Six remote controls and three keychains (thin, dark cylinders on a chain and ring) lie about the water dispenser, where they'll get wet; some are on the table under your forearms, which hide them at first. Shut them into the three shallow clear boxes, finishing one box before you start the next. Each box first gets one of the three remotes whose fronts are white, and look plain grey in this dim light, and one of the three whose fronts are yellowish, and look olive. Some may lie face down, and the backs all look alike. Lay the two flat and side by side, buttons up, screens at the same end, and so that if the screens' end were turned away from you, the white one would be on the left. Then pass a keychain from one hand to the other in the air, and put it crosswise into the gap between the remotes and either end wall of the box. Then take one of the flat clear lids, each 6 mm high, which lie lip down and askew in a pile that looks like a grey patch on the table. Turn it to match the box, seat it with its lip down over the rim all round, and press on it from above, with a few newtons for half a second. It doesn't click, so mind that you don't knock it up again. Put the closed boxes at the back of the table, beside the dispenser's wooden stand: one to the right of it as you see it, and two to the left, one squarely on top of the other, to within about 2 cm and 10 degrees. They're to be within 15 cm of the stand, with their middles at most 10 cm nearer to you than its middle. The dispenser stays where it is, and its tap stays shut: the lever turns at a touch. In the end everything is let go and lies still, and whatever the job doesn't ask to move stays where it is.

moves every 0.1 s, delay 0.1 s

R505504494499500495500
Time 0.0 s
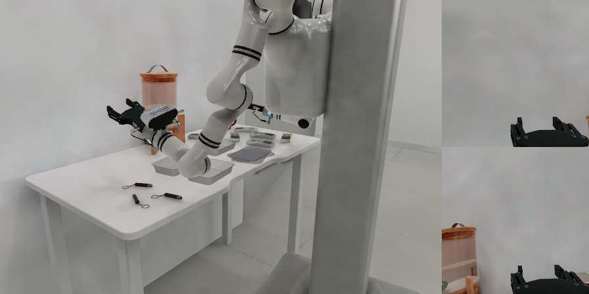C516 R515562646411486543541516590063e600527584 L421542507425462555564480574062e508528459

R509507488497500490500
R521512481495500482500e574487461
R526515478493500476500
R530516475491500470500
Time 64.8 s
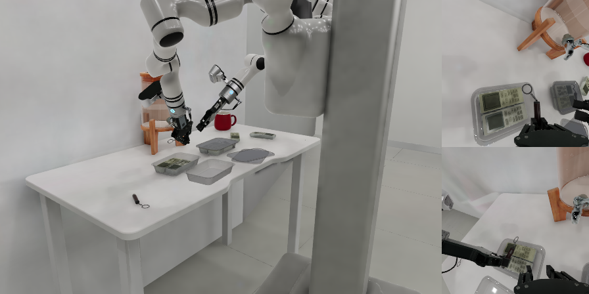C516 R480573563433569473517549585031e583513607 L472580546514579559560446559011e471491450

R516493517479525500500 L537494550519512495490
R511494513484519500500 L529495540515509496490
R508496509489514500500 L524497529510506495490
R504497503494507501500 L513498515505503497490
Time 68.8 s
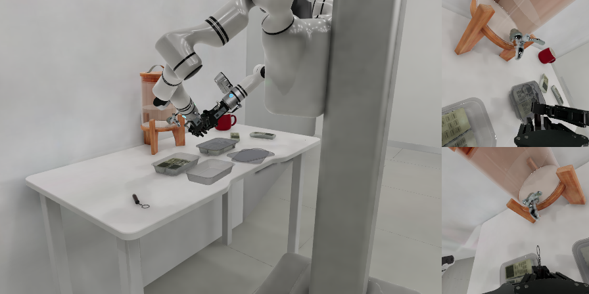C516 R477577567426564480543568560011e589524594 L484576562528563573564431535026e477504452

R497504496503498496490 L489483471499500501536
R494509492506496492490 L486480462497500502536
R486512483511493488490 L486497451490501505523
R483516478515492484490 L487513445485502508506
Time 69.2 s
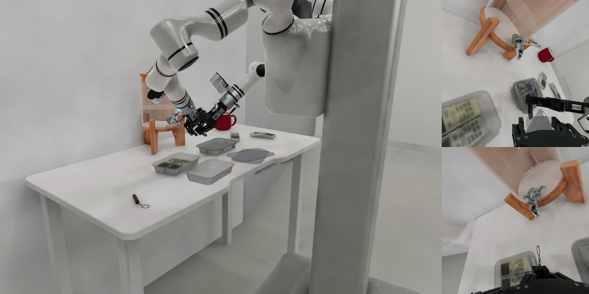C516 R476581565435574484548556568011e579522593 L480571549526568569566435539061e476497445

R480515473516490483490e420475491 L491520446483503509500
R480516473516490482490e418464484 L491519452484503509500
R483512482514491486490 L492514465489503507500
R488508484510494490490 L494510475492502506500
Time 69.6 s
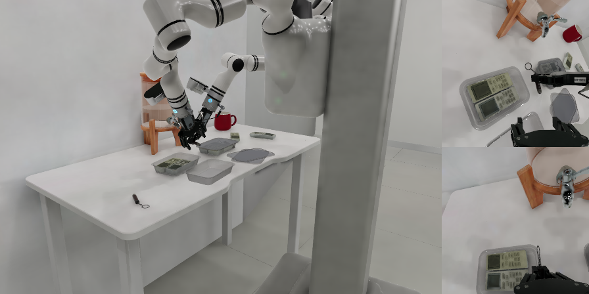C516 R468588557457590495548528583011e554514588 L477579529520584551573452549062e473488440

R495504491505497495490 L498504487496501503500
R498500494e491492498 L498499497
Re497495503 L498499501
R499500502
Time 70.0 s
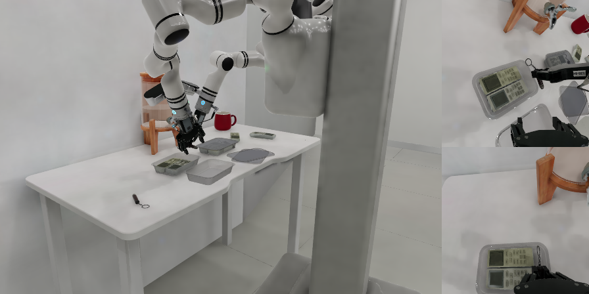C516 R467589554461592497547523585011e545509583 L477581525519586548575456549062e473486439

hold
hold
hold
hold
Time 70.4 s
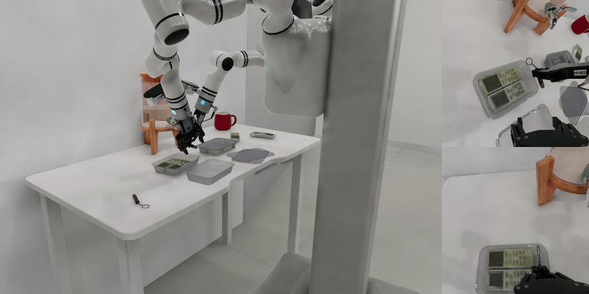C516 R467589554461592497547523585011e545509583 L477581525519586548575456549062e473486439

R501510500
R502520500
R503522499
R502518497e496496498
R501514497e494493500
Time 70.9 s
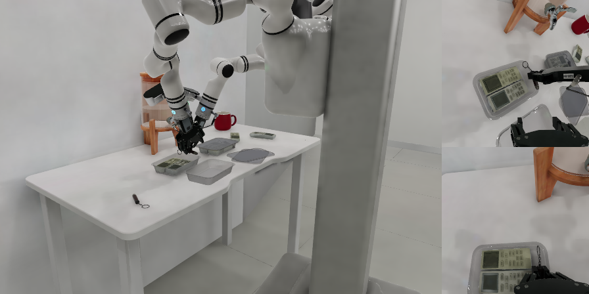C516 R468598554461592497548523585011e546510582 L477581525519586548575456549062e473486439

R498509501
R498505502500500500514
R500502499500500499506
R500500498
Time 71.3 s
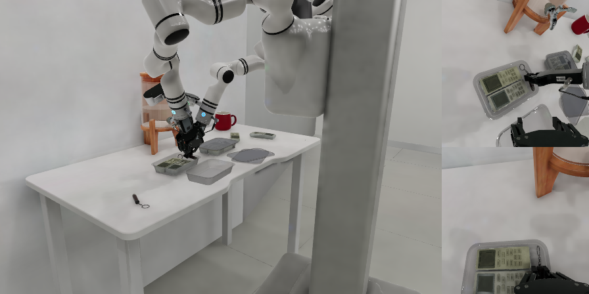C516 R468600555461592498548522585018e545509582 L477581526519586548575456549062e473486439

R500499498
R500499498
R500499498
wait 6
R500488500
R500477500
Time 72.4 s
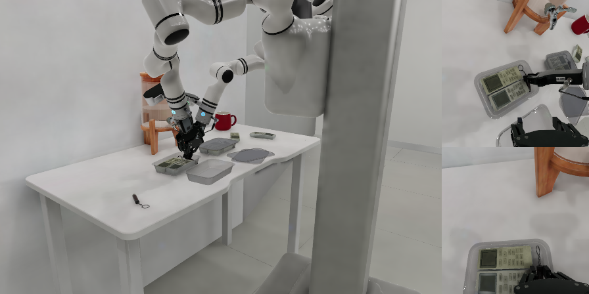C516 R468598553462593497548522585017e545508583 L477581526519586548575456549062e473486439

R514473509500503500540
R531475517500506498540
R548490526501508496533e521497538
R557500530501509496514e528500537
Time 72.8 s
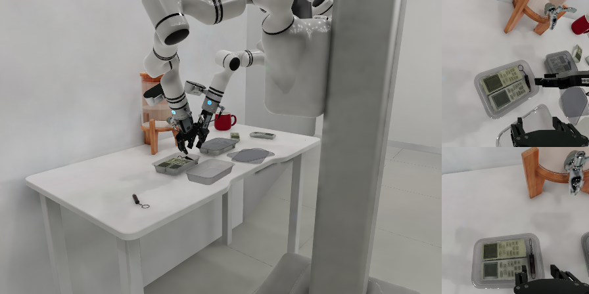C516 R479589557464593499555522581057e550508592 L477581526519586548575456549062e473486440

R562505532501509495505 L507502508498500501500
R561505531500510495500 L515504515496500502500
R562505529500510494500 L528505529495503503500
R562505530500511494500 L534508536493504504500
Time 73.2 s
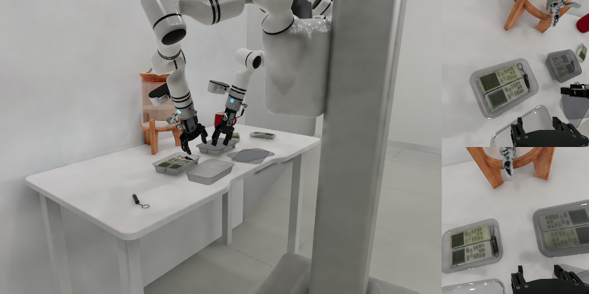C516 R504591568471596503566518573061e564509604 L481583530516589542574461555062e470488449

R562505529500511495500 L542509543493506505500
R563506529500510495500 L545511545492505505500
R561506527500510495500 L547512546491505505500
R558505527500510495500 L547512546491505505500
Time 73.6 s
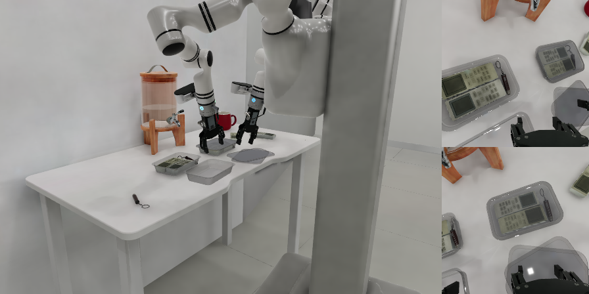C516 R529592578478597506577514562061e581509611 L497588548511595530578473557062e471493475

R545504521500507495500 L545511542492505504500
R534503516501506496500 L543511538492504504500
R517501508500503499500e517499500 L534508529493502503500
R507501504 L528505522495502502500
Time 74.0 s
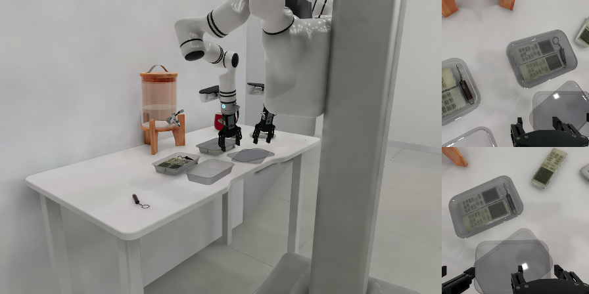C516 R542593584483598507582510557061e593507614 L513592564506598519581484557062e481497501

R501500502 L513503510497501501500
L506501502
hold
R501501502
